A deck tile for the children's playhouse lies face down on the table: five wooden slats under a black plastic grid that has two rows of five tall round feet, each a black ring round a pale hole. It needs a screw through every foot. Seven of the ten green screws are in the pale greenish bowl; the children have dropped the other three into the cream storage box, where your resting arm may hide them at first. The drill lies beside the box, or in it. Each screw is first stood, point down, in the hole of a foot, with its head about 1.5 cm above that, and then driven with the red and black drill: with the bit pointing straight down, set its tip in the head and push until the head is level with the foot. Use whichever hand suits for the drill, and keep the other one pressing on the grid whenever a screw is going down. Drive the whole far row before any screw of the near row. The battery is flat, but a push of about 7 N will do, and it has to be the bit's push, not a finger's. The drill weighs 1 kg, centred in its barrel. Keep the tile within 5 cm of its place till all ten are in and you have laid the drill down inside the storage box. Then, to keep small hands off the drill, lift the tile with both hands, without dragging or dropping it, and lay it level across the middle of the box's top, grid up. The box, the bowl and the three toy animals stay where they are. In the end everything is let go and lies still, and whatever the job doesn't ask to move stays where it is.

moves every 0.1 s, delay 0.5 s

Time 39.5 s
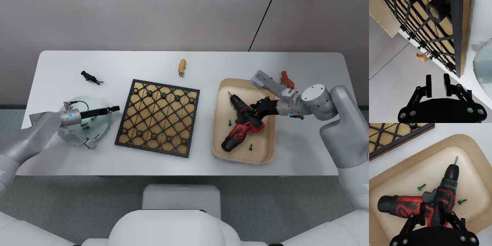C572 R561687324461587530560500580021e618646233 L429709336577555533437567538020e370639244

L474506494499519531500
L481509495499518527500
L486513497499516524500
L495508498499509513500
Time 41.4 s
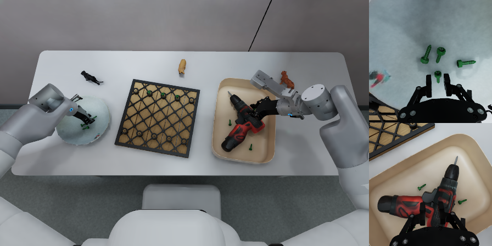C572 R561687324461587530560500580021e618646233 L402723331511599508436501577020e374630255

L499502501500499500495e501496502
L499501501500499500494e501495501
L498499502501500500494
L498499502501500500495
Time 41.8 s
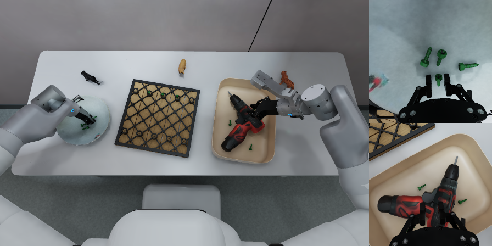C572 R561687324461587530560500580021e618646233 L402725331510599509436500577020e375628256

L498500501501499500495
L499500501500499500495
L500500500500500500495
L500500500500500500507
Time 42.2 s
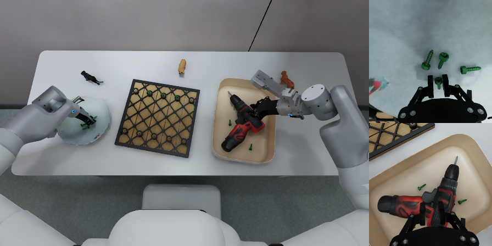C572 R561687324461587530560500580021e618646233 L402726331511599508436500577013e375628257

hold
hold
hold
L500491500
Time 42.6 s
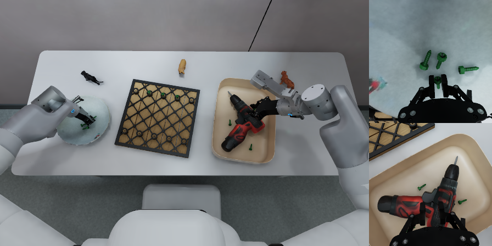C572 R561687324461587530560500580021e618646233 L401726331510599509435500576011e375628257

L500483500
L510481499500493488500
L518483496499486477500
L518485495498482472500
L521487494497481471500
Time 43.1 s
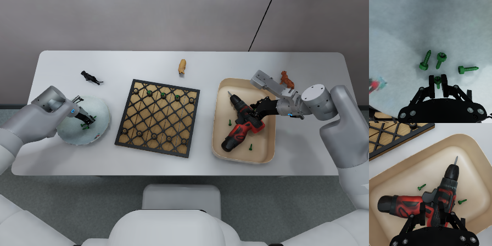C572 R561687324461587530560500580021e618646233 L401724331510599509435500576012e374628255

L523488493496481470500
L524489493496481470500
L524489492495482471500
L525489491494483471500
